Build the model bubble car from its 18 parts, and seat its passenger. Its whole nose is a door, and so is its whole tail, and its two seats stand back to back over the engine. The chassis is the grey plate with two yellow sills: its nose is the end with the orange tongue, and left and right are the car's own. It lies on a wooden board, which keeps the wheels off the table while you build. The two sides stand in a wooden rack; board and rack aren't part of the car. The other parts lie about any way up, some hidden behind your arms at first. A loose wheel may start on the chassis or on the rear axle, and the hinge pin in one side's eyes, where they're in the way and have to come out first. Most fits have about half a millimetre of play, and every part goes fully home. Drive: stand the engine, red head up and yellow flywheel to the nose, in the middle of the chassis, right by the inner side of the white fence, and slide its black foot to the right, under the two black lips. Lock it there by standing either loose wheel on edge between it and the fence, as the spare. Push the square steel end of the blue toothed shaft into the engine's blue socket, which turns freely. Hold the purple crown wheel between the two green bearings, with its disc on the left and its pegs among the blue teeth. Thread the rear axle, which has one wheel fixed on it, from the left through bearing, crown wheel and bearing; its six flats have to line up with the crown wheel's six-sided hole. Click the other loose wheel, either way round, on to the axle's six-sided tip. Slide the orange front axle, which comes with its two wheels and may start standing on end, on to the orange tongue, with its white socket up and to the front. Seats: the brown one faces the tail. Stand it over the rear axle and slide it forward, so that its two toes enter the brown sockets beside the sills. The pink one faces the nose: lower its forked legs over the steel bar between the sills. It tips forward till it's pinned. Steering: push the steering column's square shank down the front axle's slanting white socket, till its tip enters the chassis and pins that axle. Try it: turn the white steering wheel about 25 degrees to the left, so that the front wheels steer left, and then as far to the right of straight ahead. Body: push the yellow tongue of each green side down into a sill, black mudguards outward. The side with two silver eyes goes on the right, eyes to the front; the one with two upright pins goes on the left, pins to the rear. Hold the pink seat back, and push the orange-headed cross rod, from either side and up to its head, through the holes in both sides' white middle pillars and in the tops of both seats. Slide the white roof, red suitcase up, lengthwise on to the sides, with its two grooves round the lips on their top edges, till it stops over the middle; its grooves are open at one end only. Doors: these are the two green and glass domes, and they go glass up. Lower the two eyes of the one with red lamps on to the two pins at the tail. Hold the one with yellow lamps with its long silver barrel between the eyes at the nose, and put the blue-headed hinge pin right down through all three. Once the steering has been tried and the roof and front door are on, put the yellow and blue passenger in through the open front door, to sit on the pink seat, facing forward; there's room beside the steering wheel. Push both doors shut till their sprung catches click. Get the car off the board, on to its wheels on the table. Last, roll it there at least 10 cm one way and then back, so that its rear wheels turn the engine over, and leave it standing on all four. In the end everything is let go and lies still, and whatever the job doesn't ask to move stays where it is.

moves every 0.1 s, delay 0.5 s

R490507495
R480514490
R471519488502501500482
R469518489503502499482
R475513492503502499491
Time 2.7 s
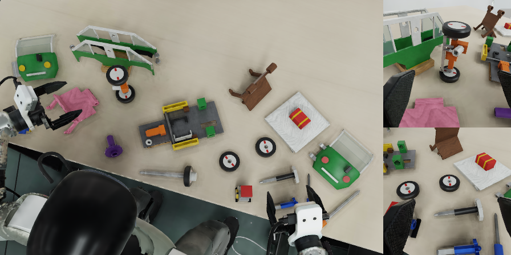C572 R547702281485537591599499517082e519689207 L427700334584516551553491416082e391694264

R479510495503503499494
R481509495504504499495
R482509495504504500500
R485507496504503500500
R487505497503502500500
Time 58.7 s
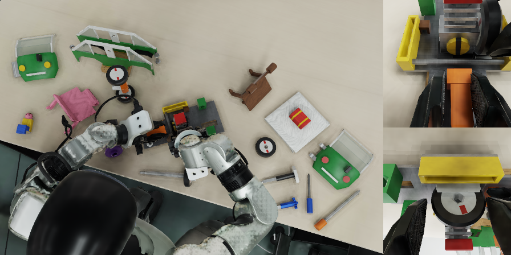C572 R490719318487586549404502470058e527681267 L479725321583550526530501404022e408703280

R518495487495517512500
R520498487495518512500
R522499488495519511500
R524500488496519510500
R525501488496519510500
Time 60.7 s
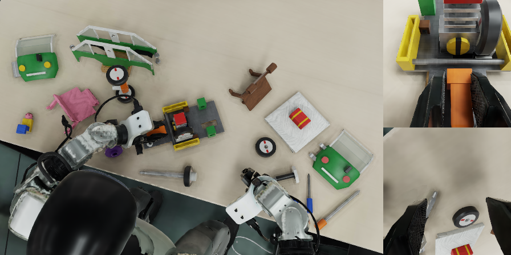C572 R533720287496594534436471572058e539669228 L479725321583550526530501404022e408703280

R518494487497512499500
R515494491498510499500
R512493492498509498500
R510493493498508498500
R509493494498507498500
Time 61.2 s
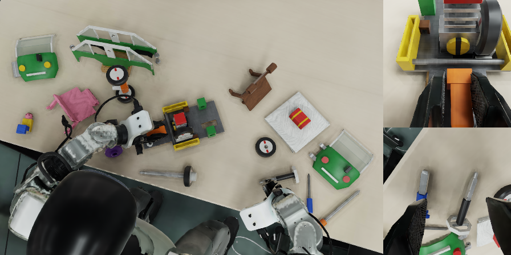C572 R544720279504596529456476586058e538664222 L479725321583550526530501404022e408703280

R507493495498506499500
R507494494497506499500
R507494494497506499500
R506495495498505499500
R504497497499503499500
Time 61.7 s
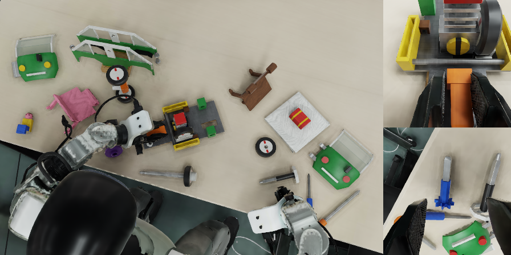C572 R550718274509597524469480593058e537662220 L479725321583550526530501404022e408703280

R503498499
hold
R501499498
R501499498
hold
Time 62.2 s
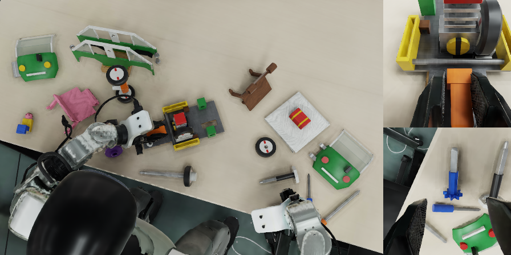C572 R552716272512597520476483596058e537661219 L479725321583550526530501404022e408703280

hold
hold
hold
R500501500495501499500
R500502501491502498500
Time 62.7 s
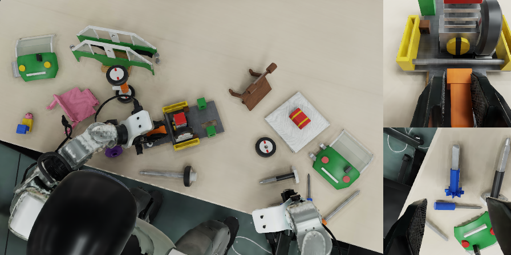C572 R552716272513597520477484596058e537661219 L479725321583550526530501404022e408703280

R500505499488503498500
R499509494487504499500
R499511492485504499500
R500511492484503498500
R502509493482503496494
R503507494481504495494
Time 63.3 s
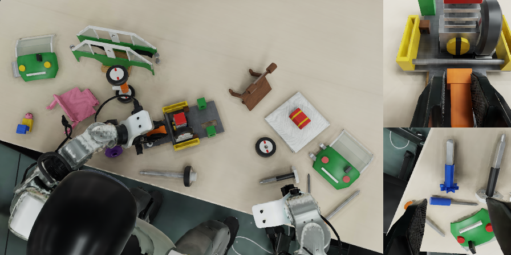C572 R553714274515598516476488596058e538659223 L479725321583550526530501404022e408703280

R503506496483503495494e503508522
R504505495486503496500e502496519
R504505494488503496494
R501506494488503498495
R500505497488502498493
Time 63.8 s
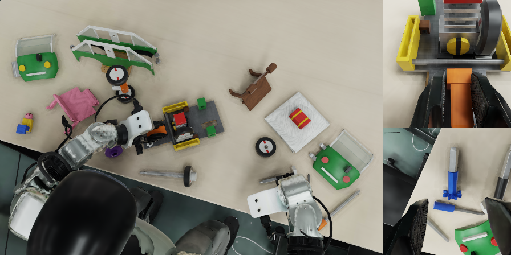C572 R551716275517598496479507597055e540664230 L479725321583550526530501404022e408703280

R499506498488502498494
R500509497487503498491
R500510498488503498494
R502515500492502499500
R504518500495501499500
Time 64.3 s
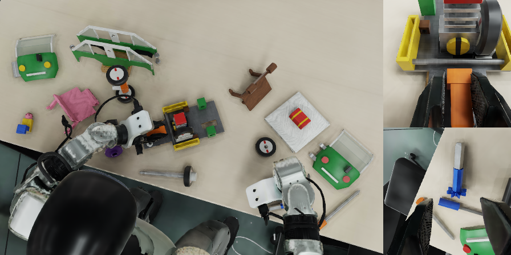C572 R552717276523595480482525595045e540665239 L479725321583550526530501404022e408703280

R504513502
R505510500e499496507
R506509498e499494505
R504510495
R504507495
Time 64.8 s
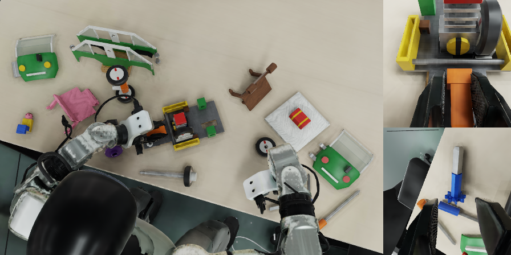C572 R552720277524591466485538591037e540662248 L479725321583550526530501404022e408703280

R503505498
R504506498
R504507498
R504507499e499497504
R503504500500499499464e499496505
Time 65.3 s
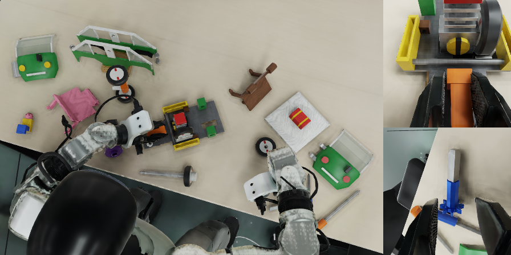C572 R553725276525590465485539591037e539663250 L479725321583550526530501404022e408703280

R502503499499500499464
R501502499499500499479
R501500501500500499490
R501500501500499499490
R501500501500499499490
